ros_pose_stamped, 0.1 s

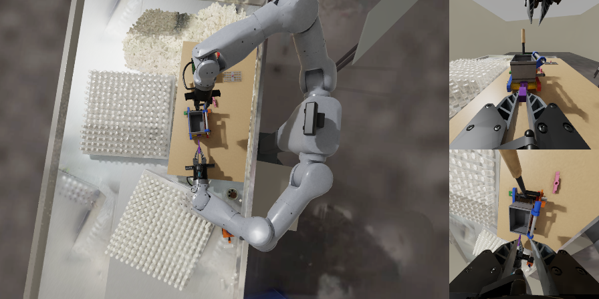R 456 -50 286, 9 40 -91, -93 -29 -22, 22. L 466 124 145, 20 -94 -27, -98 -20 -2, 9. Camera 334 175 1167, 1 -7 -100, -99 -10 0
right_pose: {position: {x: 0.4565, y: -0.0502, z: 0.2860}, orientation: {x: -0.798, y: 0.563, z: 0.081, w: 0.197}}
right_gripper: {position: 0.0220}
left_pose: {position: {x: 0.4655, y: 0.1237, z: 0.1454}, orientation: {x: 0.614, y: -0.510, z: 0.473, w: 0.373}}
left_gripper: {position: 0.0095}

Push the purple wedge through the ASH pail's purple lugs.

right_pose: {position: {x: 0.4565, y: -0.0503, z: 0.2861}, orientation: {x: -0.799, y: 0.563, z: 0.081, w: 0.196}}
right_gripper: {position: 0.0219}
left_pose: {position: {x: 0.4657, y: 0.1143, z: 0.1174}, orientation: {x: 0.620, y: -0.512, z: 0.459, w: 0.378}}
left_gripper: {position: 0.0000}
